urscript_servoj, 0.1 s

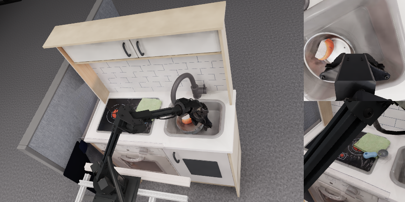R joints -43 45 -9 8 54 -25, 316 -272 -21, 5 8 -100, -38 -92 -10, 39. Camera -183 -507 896, 51 41 -76, 25 -91 -32
servoj([-0.7586, 0.7790, -0.1588, 0.1330, 0.9446, -0.4416])
rq_move(64)

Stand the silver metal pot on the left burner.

rq_move(93)
